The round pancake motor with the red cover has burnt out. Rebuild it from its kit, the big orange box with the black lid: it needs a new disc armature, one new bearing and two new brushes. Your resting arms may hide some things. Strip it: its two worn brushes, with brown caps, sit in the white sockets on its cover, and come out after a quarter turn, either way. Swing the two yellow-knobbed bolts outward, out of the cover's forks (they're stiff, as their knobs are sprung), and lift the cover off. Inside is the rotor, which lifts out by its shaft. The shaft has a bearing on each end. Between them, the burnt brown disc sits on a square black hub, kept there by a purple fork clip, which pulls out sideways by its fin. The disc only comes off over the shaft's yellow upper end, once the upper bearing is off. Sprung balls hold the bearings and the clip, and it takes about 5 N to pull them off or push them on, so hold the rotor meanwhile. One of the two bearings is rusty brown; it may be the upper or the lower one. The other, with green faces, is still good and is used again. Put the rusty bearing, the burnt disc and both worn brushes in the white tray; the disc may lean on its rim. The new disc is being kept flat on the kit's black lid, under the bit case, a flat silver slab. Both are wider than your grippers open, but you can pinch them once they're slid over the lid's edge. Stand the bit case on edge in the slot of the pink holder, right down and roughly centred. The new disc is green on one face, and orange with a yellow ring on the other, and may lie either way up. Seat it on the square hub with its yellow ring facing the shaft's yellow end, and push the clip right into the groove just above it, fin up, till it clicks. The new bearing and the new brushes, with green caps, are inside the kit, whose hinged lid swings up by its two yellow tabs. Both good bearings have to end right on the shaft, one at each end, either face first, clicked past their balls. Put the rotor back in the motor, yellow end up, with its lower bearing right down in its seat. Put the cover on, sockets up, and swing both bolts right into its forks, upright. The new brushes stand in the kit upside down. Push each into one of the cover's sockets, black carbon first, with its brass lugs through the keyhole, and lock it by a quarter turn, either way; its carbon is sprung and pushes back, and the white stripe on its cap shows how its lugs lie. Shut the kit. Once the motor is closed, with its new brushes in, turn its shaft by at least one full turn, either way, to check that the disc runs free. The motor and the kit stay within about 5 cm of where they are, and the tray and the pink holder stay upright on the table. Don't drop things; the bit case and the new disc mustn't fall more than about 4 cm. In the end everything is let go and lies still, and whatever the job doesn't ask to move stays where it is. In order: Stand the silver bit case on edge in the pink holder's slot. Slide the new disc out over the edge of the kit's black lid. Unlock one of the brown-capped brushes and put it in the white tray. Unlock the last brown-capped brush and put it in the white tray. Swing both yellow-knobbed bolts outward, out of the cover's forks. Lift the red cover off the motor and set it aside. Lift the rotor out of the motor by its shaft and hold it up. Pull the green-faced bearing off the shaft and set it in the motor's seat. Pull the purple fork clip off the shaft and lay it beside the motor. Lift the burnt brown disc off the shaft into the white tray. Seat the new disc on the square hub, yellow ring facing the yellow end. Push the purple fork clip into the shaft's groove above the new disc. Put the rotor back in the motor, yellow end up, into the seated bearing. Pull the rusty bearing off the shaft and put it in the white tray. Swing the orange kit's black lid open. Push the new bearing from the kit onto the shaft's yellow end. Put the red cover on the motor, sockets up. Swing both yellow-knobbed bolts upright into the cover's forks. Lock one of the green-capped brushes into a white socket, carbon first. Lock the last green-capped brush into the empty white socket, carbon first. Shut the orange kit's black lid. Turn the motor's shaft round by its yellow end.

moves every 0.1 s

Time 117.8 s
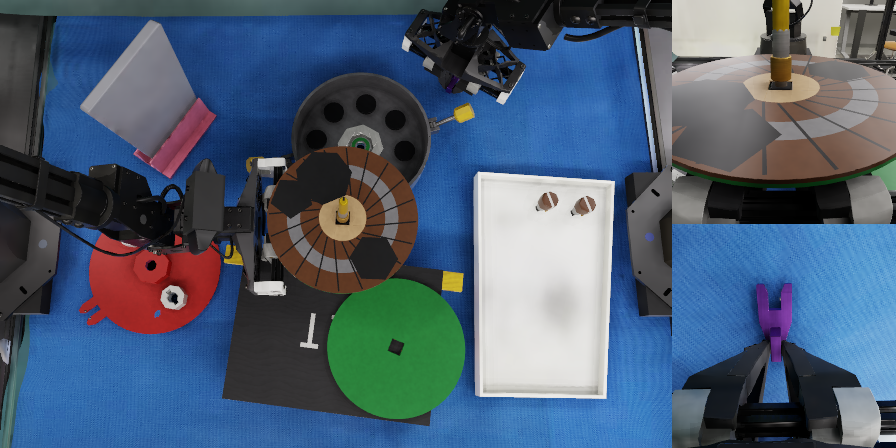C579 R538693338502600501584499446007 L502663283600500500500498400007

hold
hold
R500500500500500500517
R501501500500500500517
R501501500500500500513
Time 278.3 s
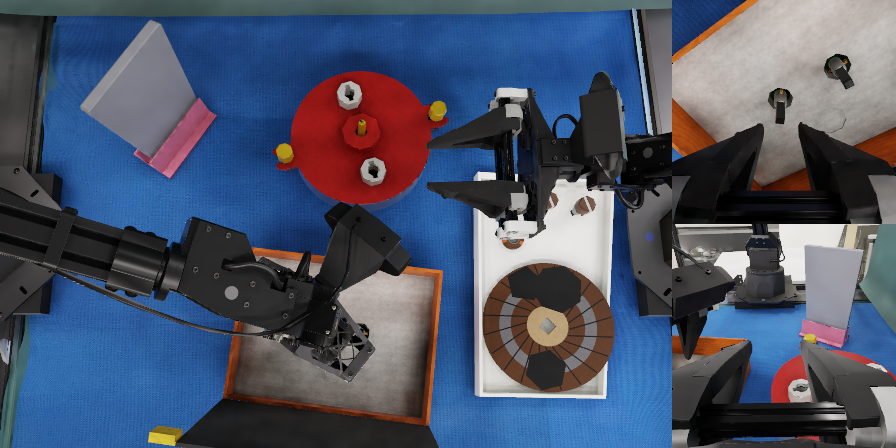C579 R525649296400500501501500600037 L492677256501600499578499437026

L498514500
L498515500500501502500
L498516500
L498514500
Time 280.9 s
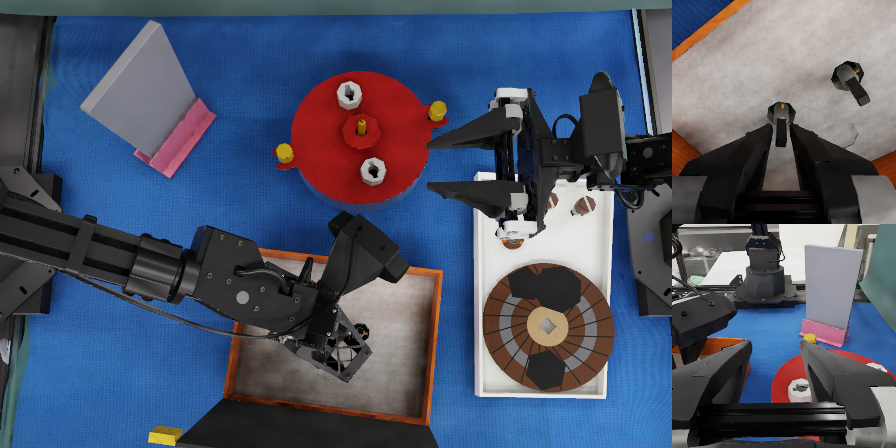C579 R525649296400500501501500600037 L492685256499600499576500435010

L500500500500500500487
L500500500500500500494
L500500500500500500494
L500500500500500500494
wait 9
L502489500500500499494
L504480499500500498494
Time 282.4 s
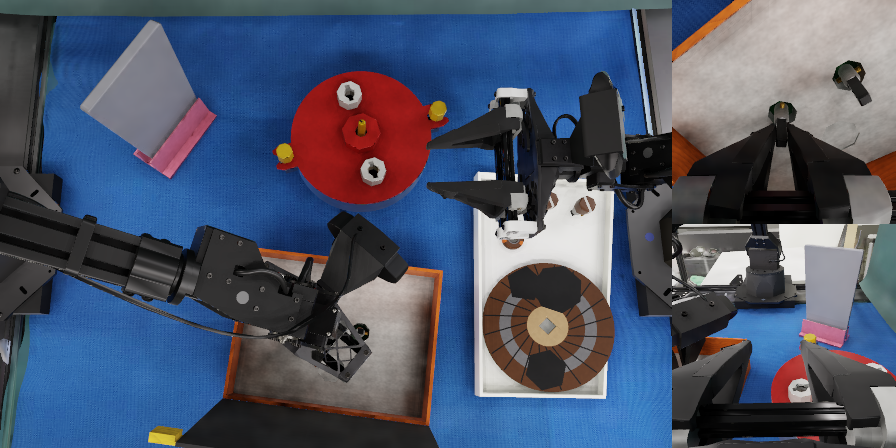C579 R525649296400500501501500600037 L491684256499600499576501435007

L505473499
L505470500
L504465502500501495494
L503461504500502493494
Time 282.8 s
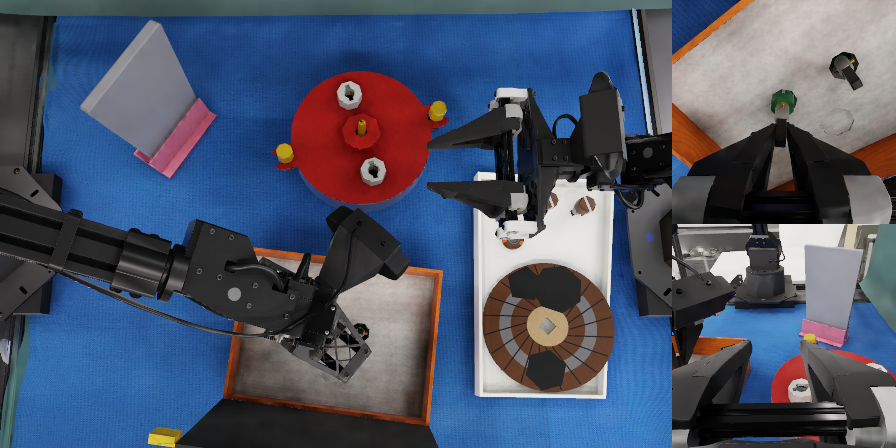C579 R525649296400500501501500600037 L491678256499600499576500435006

L505463514501509482494
L506469523502515473494
L506474528503517468494
L507478530503516467494
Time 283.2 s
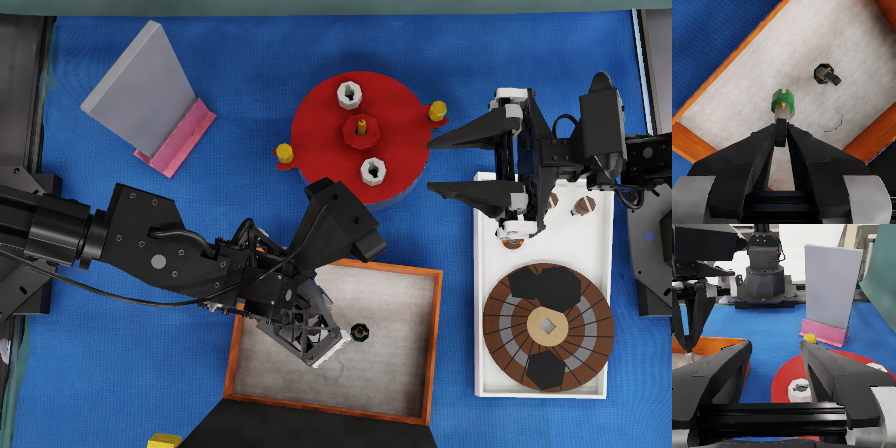C579 R525649296400500501501500600037 L492668263528596499560481422006

L506479529505516466494
L506480528506516466494
L504480526507515466494
L503480524508513465494
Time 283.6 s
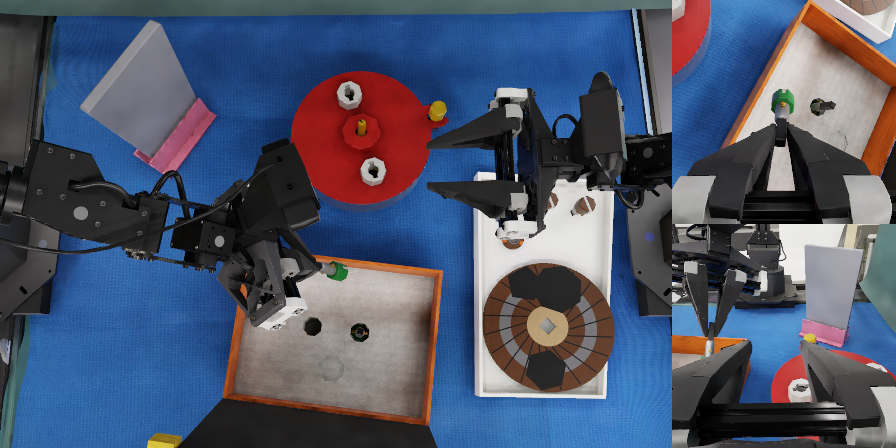C579 R525649296400500501501500600037 L493663272563577496531469410006

R489499492 L501480521509510466494
R478498483 L499480518511508466494
R472498474 L498481515513507468494
R471499473 L497482515514505469494
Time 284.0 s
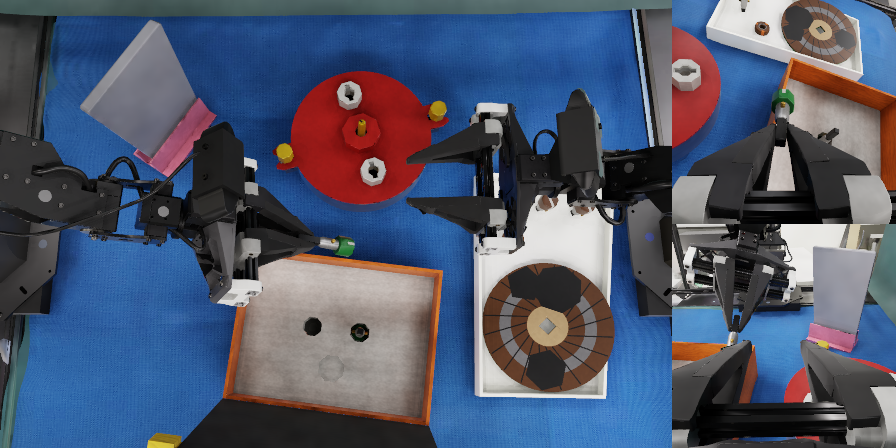C579 R519649291400500501501501600037 L492657278588548495508475404006

R471500475 L496481514515503469494
R472501476 L495481513515501470494
R482500483 L492481510515500471494
R492499491 L490480509515499472494
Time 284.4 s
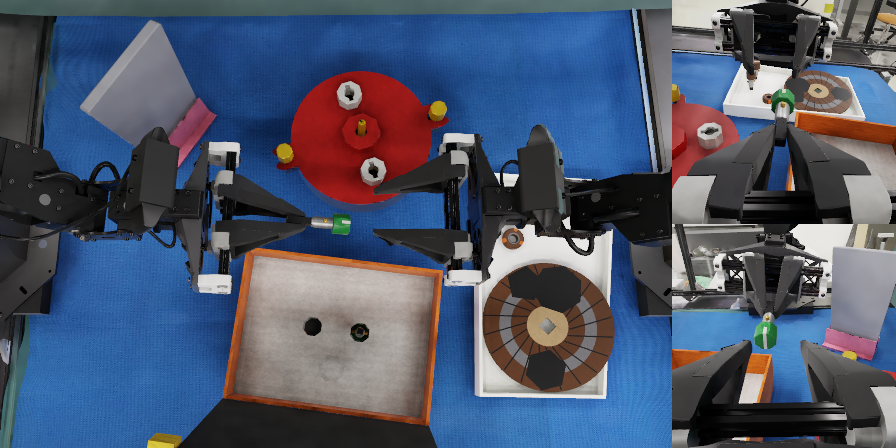C579 R511650284400500500500501600037 L490649281599512498499492400006

R497498497 L493487506510499481494
R498498499 L496497504504499492494
R498497499 L498503503
R498497499 L499504503
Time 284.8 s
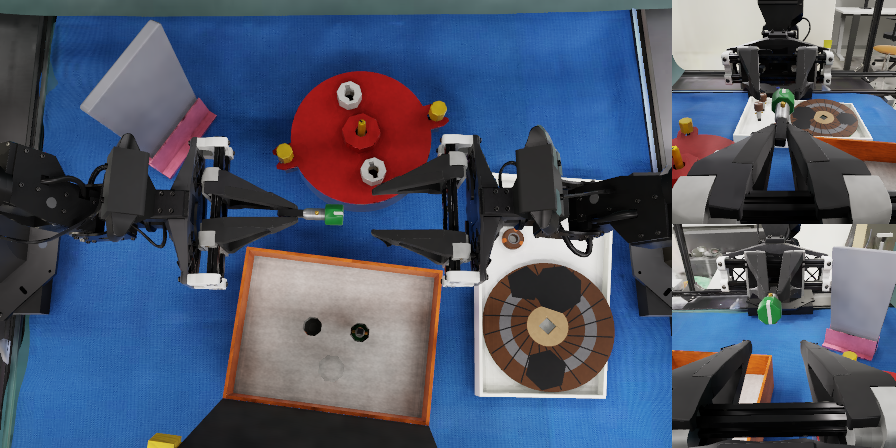C579 R511650284400500501501501600037 L489646282600500499499498400006

R499498499 L499505502
R499499499 L499504502
L499505501
L499503501
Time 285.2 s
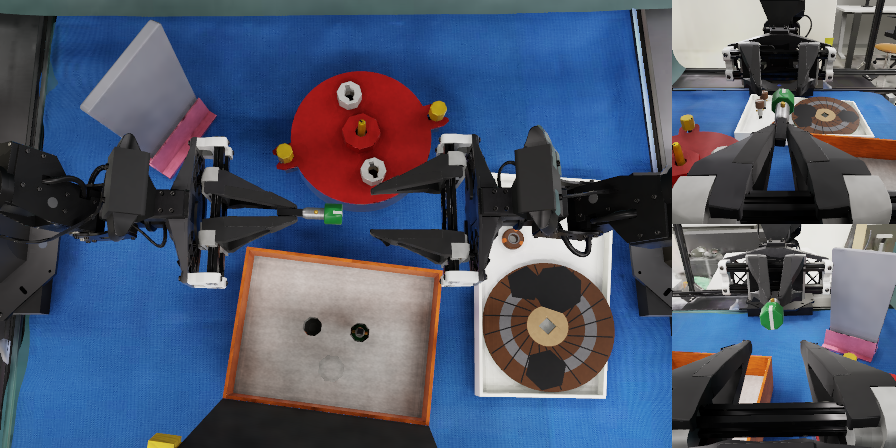C579 R510650284400500501501501600037 L489647283600501499499498400006

hold
hold
hold
R493499499501501499500
R485498499502501499500
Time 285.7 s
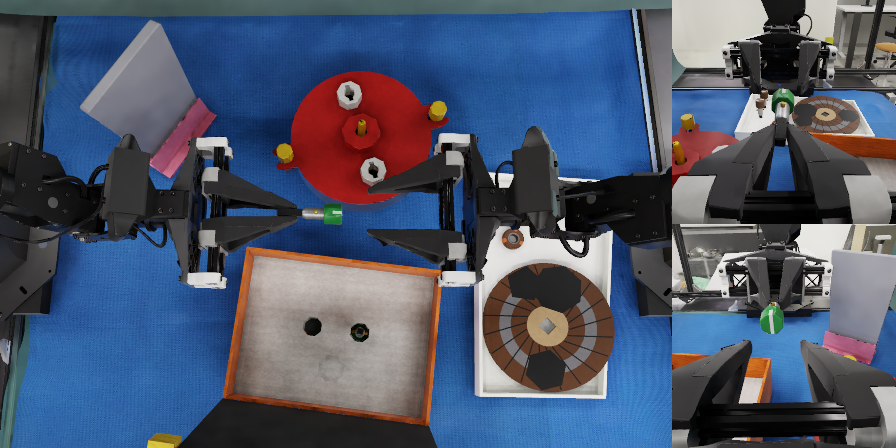C579 R509649284400500501501500600037 L489648283600501499499498400006

R482499498
R484500499501501498500
R487501499
R492501499
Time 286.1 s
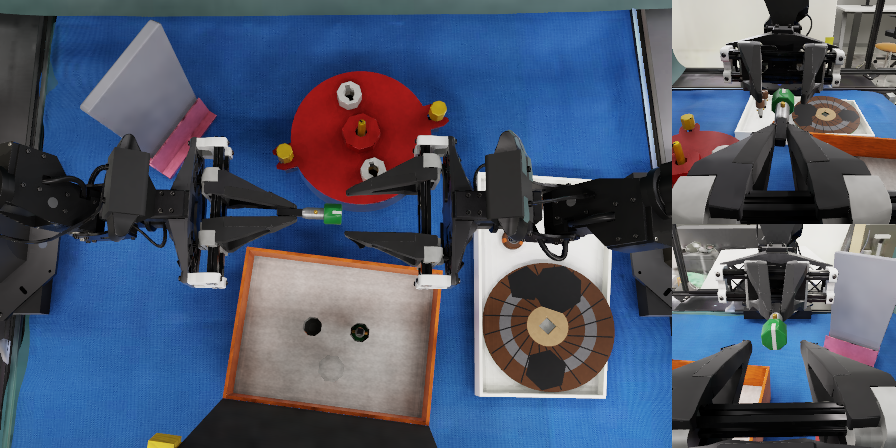C579 R504649284400502502502498600037 L489648283600501499499498400006

R493501499501501499500
R493500500
R492500499
R492500499501500499500
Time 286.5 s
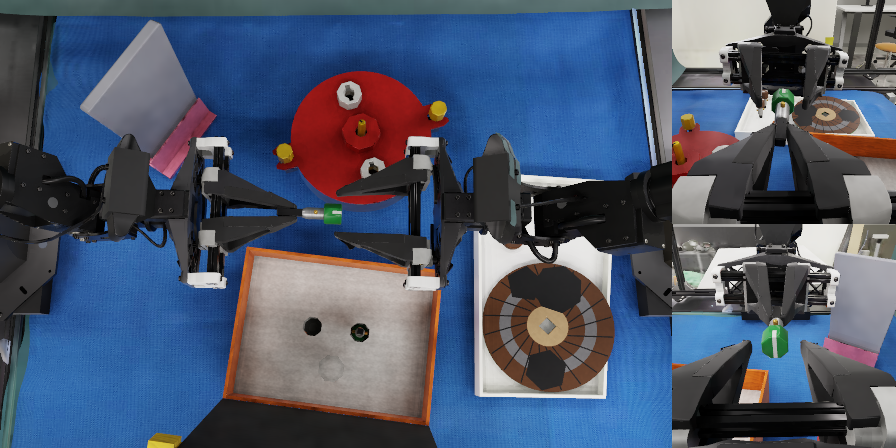C579 R501649284400502503503497600037 L489648283600501499499498400006

R492500499
R495500500
R498499500
hold
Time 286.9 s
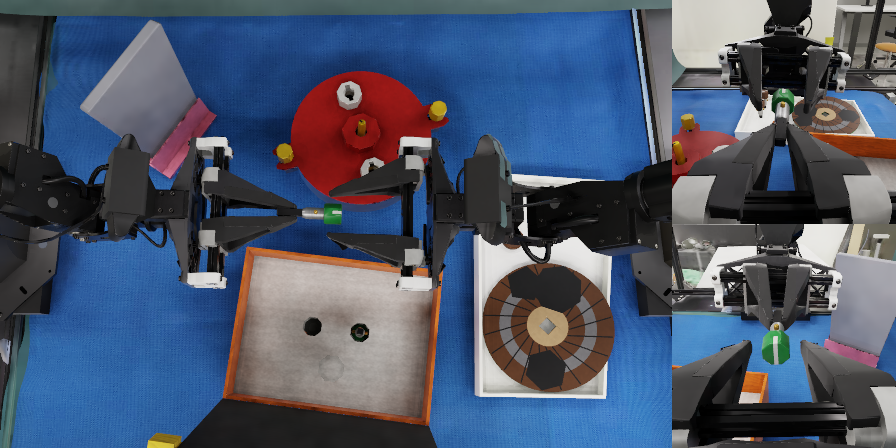C579 R500649283400503503503496600037 L489648283600501499499498400006

hold
R499500501500501500462
R500500500500501500462
R500500500500500500476
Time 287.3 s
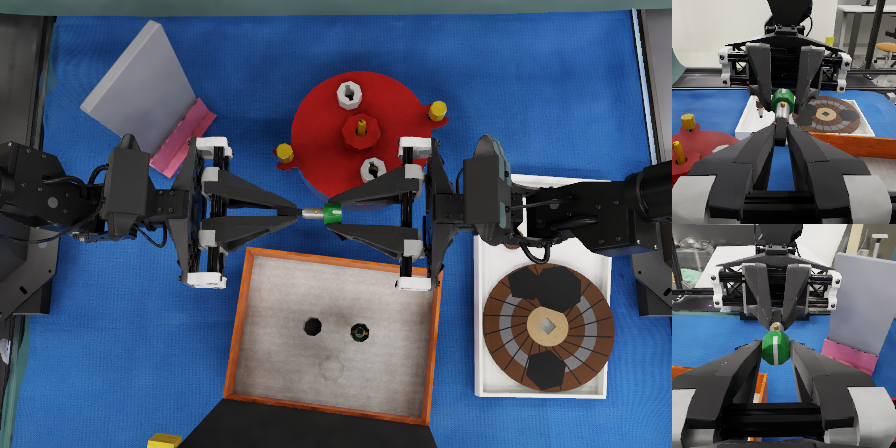C579 R500649284400503504504496600019 L489648283600501499499498400006

R500500500500500500481
R500500500500500500481
R500500500500500500481
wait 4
L500499500500500500522
L500499500500500500522
L500499500500500500516
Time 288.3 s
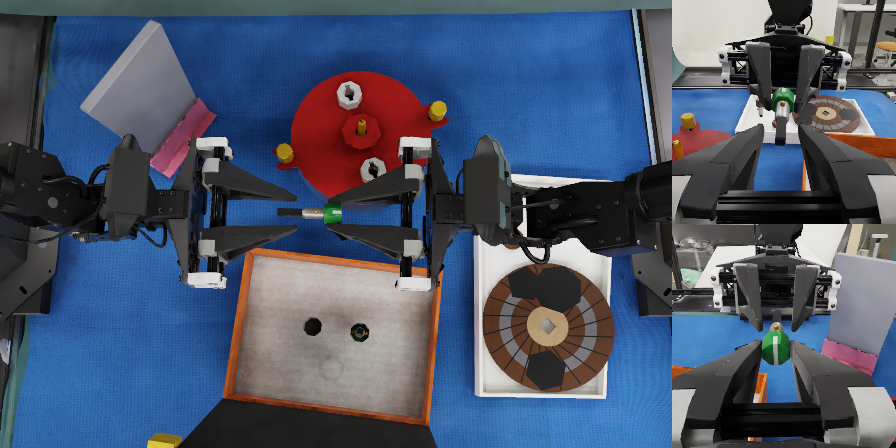C579 R500649284400503504504496600019 L489648283600501499499498400026

hold
hold
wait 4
L489497500
L478495500500500499500
